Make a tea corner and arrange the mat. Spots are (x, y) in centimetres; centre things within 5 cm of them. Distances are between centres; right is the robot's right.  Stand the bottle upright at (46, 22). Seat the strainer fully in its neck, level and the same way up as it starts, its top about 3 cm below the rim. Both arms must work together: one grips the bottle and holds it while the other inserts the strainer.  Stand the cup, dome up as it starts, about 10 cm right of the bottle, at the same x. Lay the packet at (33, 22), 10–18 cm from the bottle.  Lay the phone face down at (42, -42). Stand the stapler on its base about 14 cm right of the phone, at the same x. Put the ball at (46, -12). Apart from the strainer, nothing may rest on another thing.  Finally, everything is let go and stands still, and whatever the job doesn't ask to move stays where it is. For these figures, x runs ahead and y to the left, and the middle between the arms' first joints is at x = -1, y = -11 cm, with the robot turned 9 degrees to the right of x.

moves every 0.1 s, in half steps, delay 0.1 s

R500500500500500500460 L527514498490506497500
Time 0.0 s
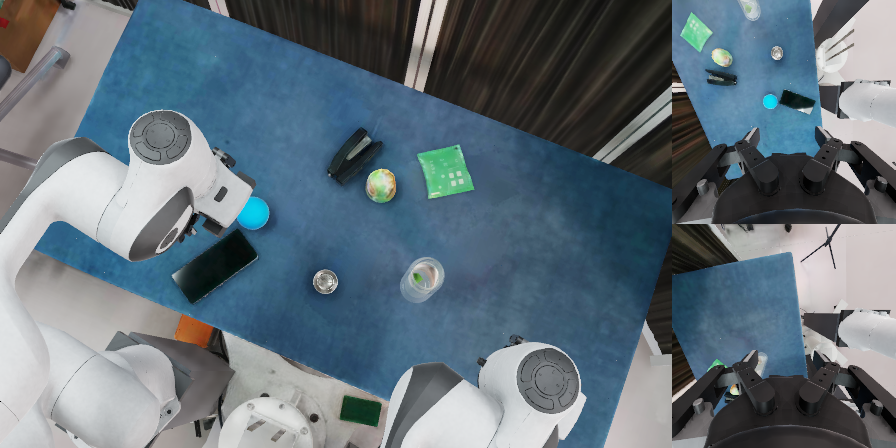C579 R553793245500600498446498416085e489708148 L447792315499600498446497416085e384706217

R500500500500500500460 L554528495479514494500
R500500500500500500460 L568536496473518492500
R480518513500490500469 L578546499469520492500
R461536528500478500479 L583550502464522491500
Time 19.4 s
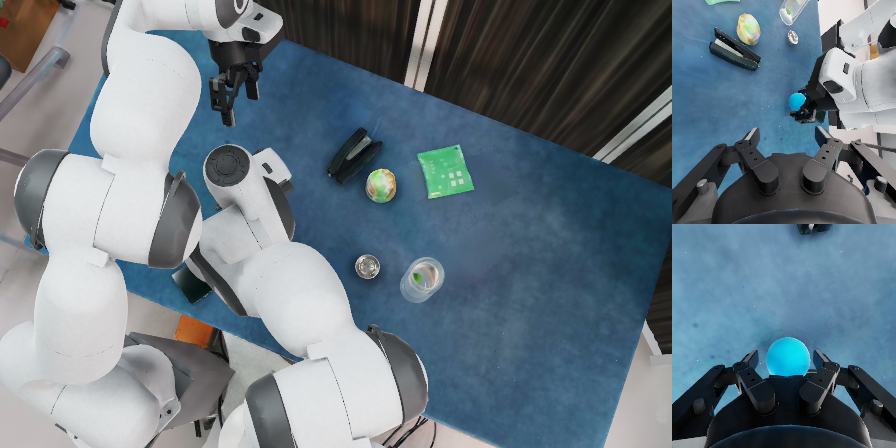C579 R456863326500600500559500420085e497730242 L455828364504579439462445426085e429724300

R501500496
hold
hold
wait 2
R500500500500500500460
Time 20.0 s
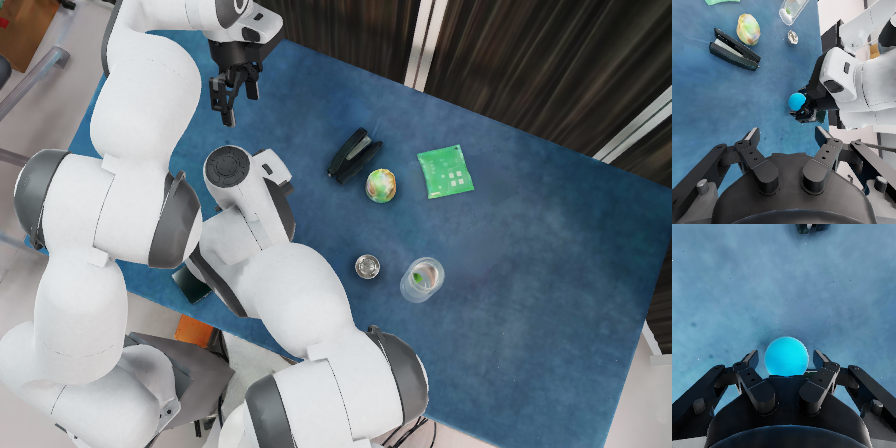C579 R456863326500600499559499420085e497729242 L455828364504579439462445426085e429724300

R500500500500500500460
R500500500500500500460
R500500500500500500460
R500500500500500500460
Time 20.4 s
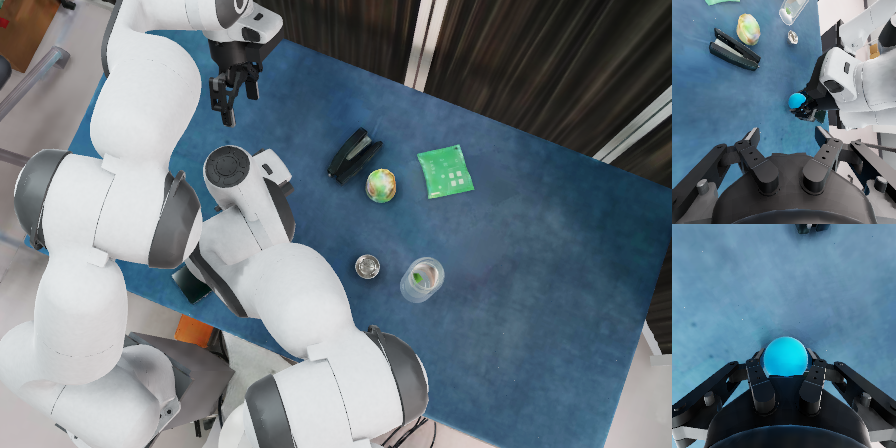C579 R456863326500600499559499420060e497729242 L455828364504579439462445426085e429724300

R500500500500500500460
R500500500500500500460
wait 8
R511472498500496500490
R521444498500494500490
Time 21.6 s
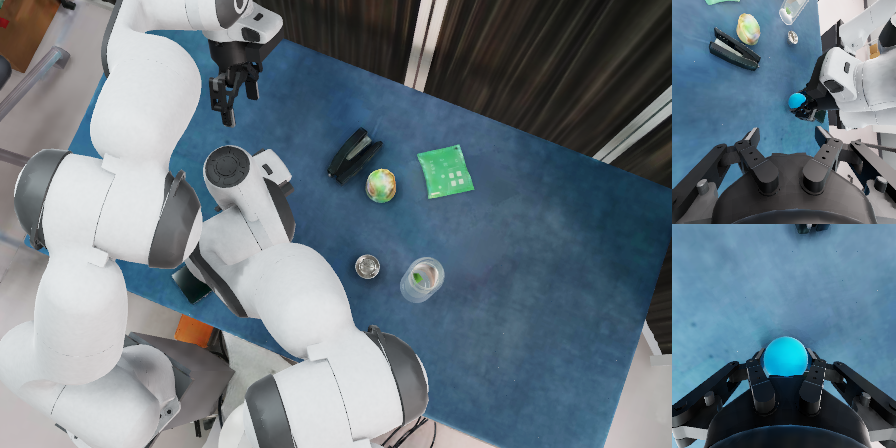C579 R456863326500600500559499420060e497728241 L455829364504579439462445426085e429724300

R525432496500492500490
R550440490499482502490 L496506485502494507500
R570458483499474502490 L494514468508488513500
R588476476496468502490 L491520448511482518500
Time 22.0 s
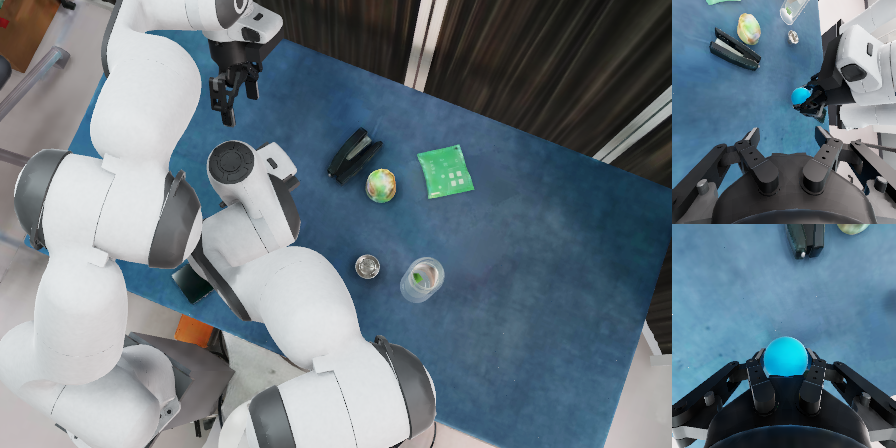C579 R462854327501600502563501423060e500724238 L455830365504580440464445425085e429724299

R572490477496474502490 L492512444510484517500
R571496478496472505490 L490506433511482518500
R569496482498470503490 L486502429512480521500
R576496482499466504490 L480502423515478524500
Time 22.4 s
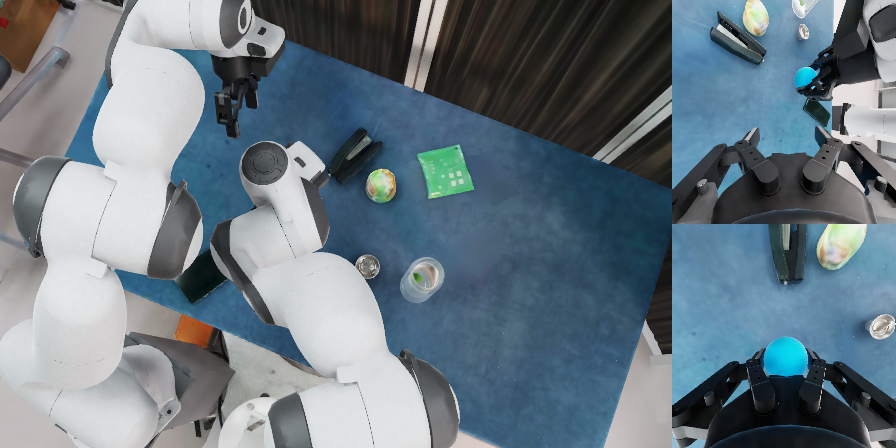C579 R476853324502600499572498431060e505721235 L455834360503583444474447420085e430721295

R560496487501472506490 L480500430513484520500
R564496488501472506490 L480500427513484520500
R568496489502470504490 L479504424514482521500
R577496488502466504490 L479508422516478522500
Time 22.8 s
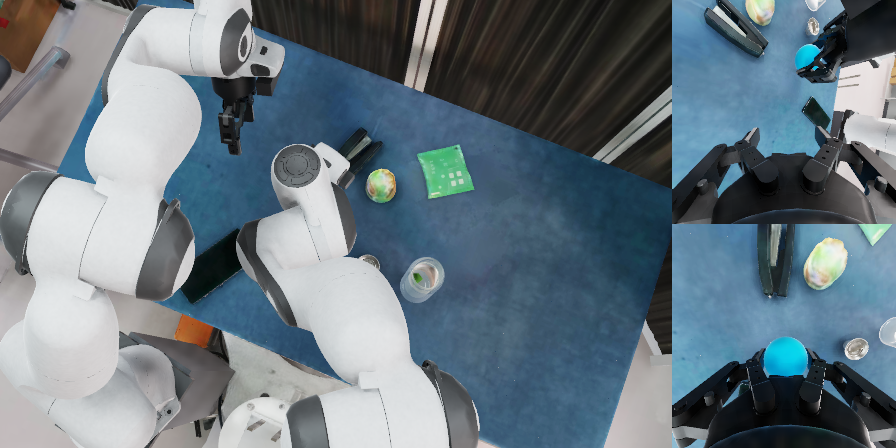C579 R487853322502600499580498440060e510719233 L454836354500586449485450415085e428715288

R562496491502472504490 L480504430513482520500
R563506492502472504490 L480506423516480519500
R566516492502470504490 L477508418519478522500
R558520493502470504490 L478508419517478520500
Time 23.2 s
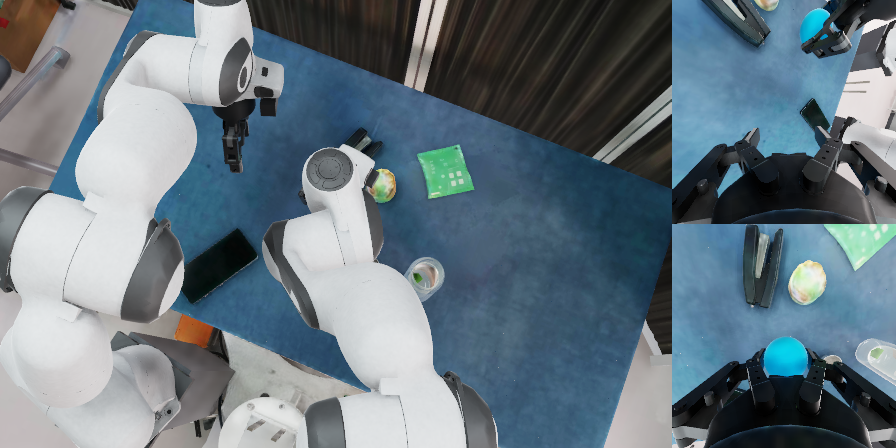C579 R499853320502600499587498451060e514718231 L453839347498589455498455411085e426711282

R542538497502476504490 L478512406519474522500
R524554501502482504490 L477514398522470524500
R506556505504488505490 L473518390526466525500
R496558509502492507490 L473520382529464524500
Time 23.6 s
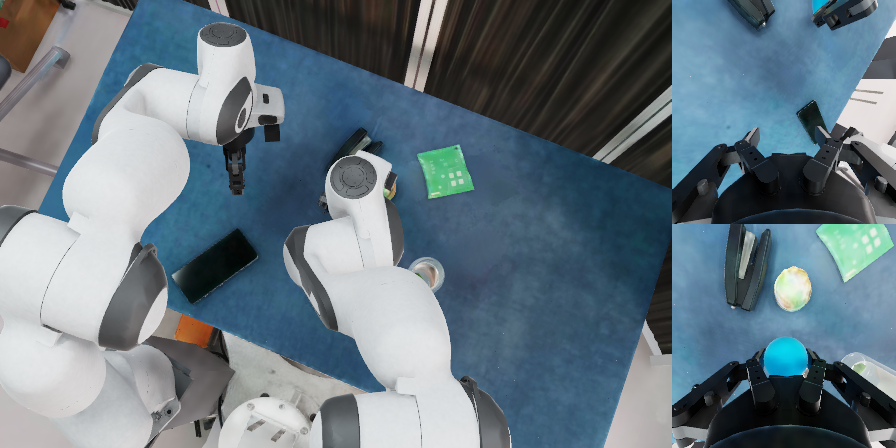C579 R506857318502600499590498457060e517718231 L451843337493593463516464408085e422707275

R494544511501492506490 L476520379530462523500
R496532515502494504490 L476520379530462520500
R500520517502494504490 L479518384530464517500
R501514518503494502490 L481516396526468515500
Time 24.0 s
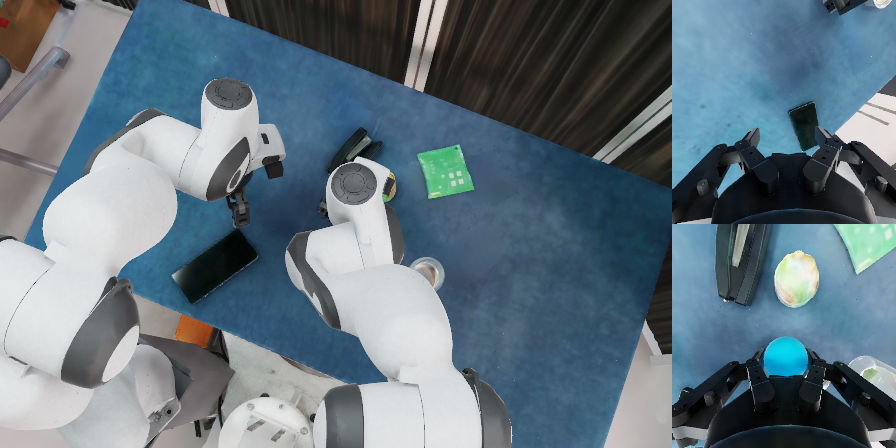C579 R505861317501600499591498458060e518720233 L448848323488596474537480409085e416703267

R501512518503496502490 L486512409524472511500
R501512518503496502490 L489504434518480506500
R502514517 L492502444516484505500
R500512513 L492500451514486505500
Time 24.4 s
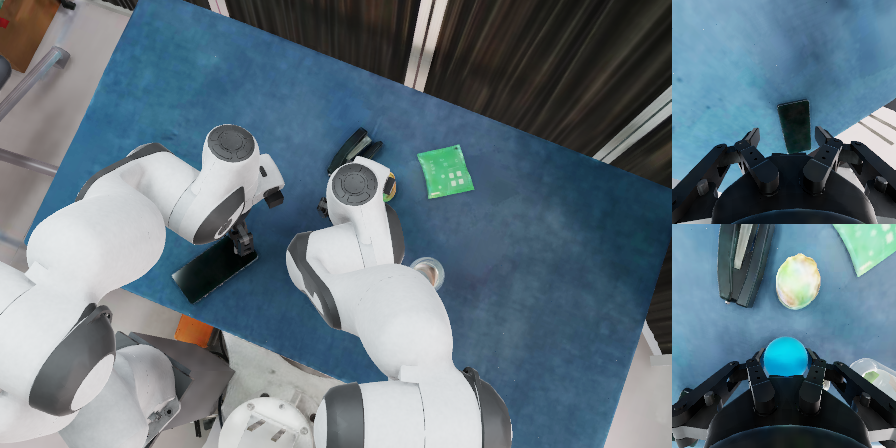C579 R505862318501600500591499459060e518721234 L447850314485597480548490413085e412701262

R500510510 L492502454514488505500
R500504507 L491502456512490504500
R499500504 L491502458510492503500
L493502460510492503500
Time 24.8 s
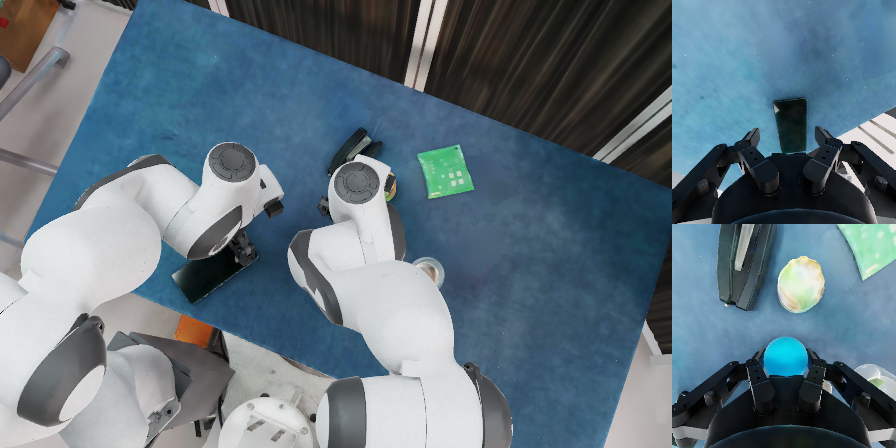C579 R505863319500600500592500460060e519722235 L446851311484597484553495416085e410700260

L492502461510492503500
L493502462510492503500
L494500468509494502500
L495496474506496502500
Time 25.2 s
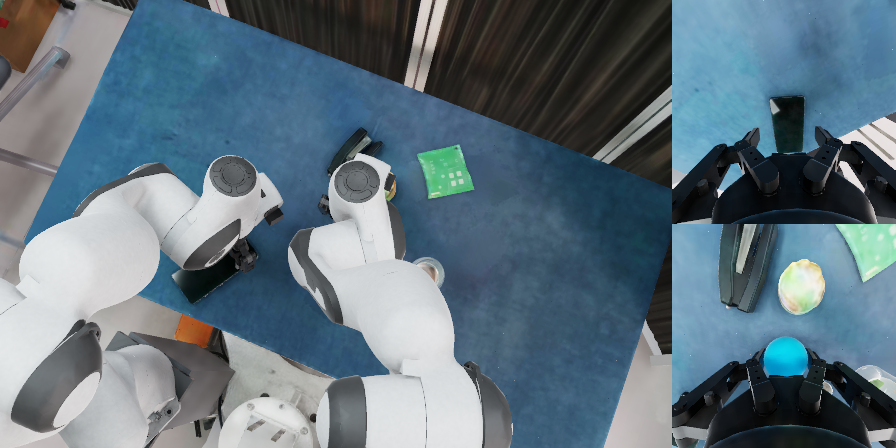C579 R505863320500600500592500460060e519722235 L446852308483598486557498418085e410700259

L493496480506498502500
L493494482
L493496482
L493496482
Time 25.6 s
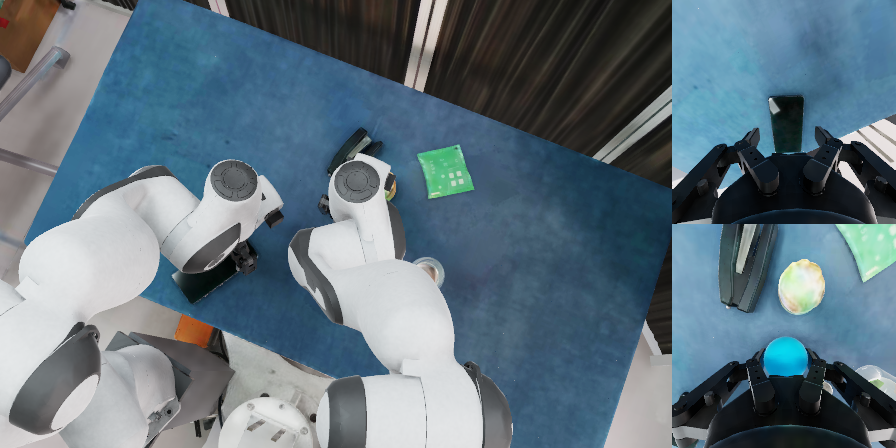C579 R505863320500600500592500460060e519722235 L446852307483598487557499418085e409700258

L495496484
L496496489
L496496495
hold
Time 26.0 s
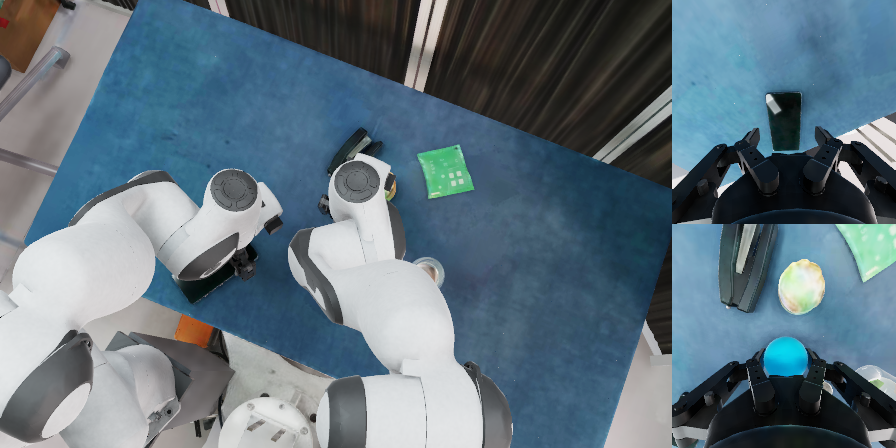C579 R505863320500600500592500460060e519722235 L445852305483598488557500418085e407700257

hold
hold
hold
hold
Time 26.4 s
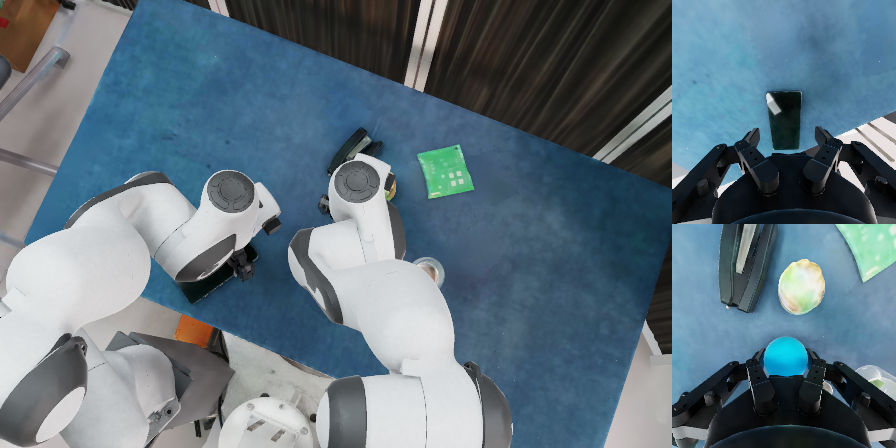C579 R505863320500600500592500460060e519722235 L445851305483598488557500418085e407699256

hold
hold
hold
hold
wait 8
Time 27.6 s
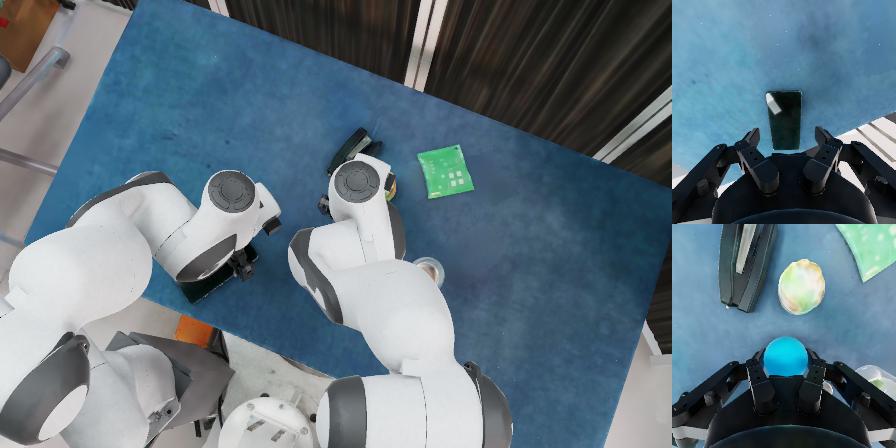C579 R505863320500600500592500460060e519722235 L445852305483598488557500418085e407700256

hold
hold
hold
hold
R500500497499500502525
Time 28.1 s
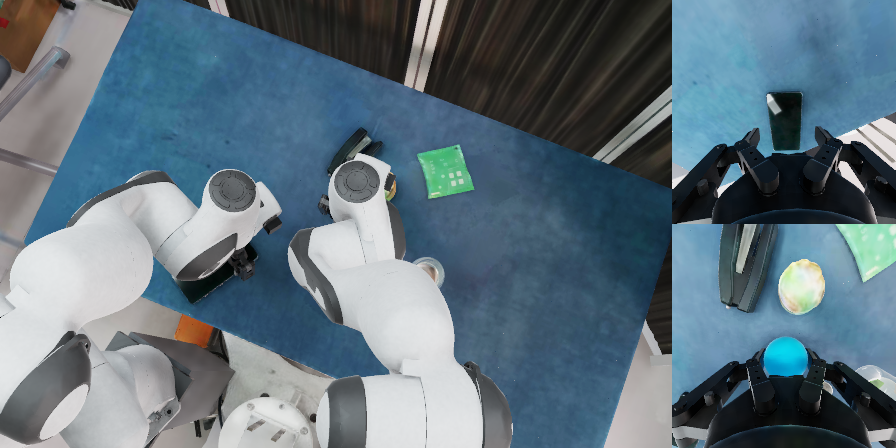C579 R505863320500600500592500460060e519722235 L445852305483598488557500418085e407700257

R500500497499500502525
R500500497500500500525
R500498500500500500518
R502498501500500500508
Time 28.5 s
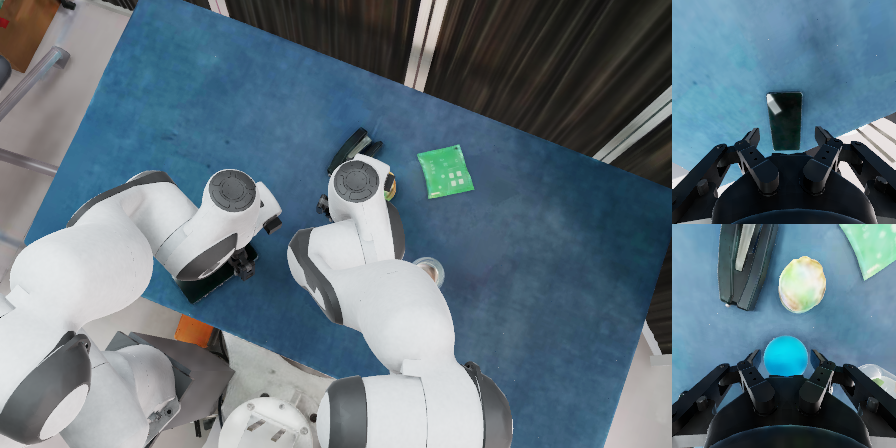C579 R505863320500600499592500460085e519722235 L445852305483598488557500418085e407700257

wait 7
R502478501
R502456501
R502438501
R500424500
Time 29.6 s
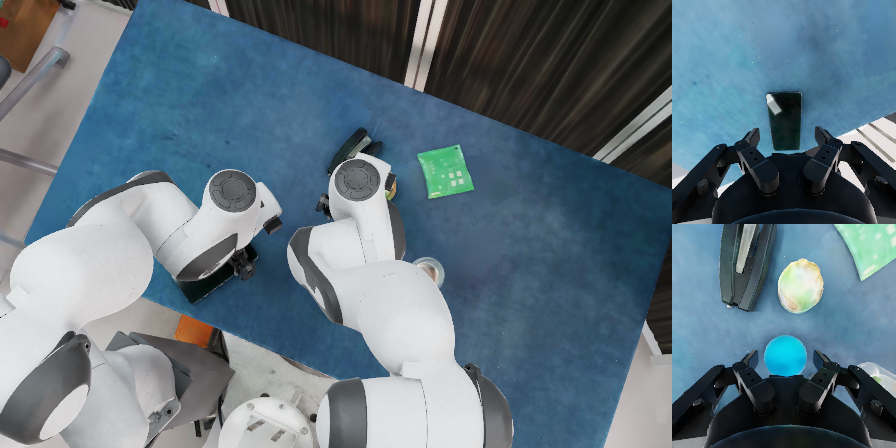C579 R505860320500600499591500459085e519720233 L445852305483598488557500418085e407700257

R501420498503498502500
R501420496504498505500
R509414492508498519500
R515410486513498532500
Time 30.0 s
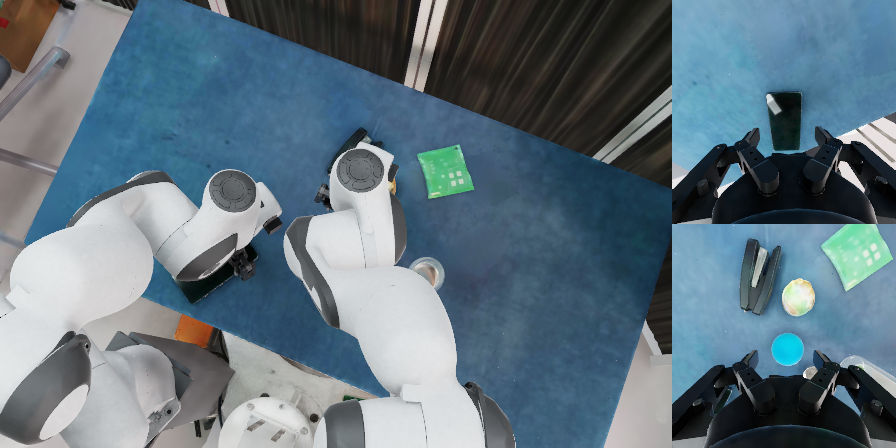C579 R504848322496600501591504459085e519715227 L445852305483598488557500418085e407700257

R518434483511496526500
R526438482514496528500
R520442483518496533500
R514436485520498540500
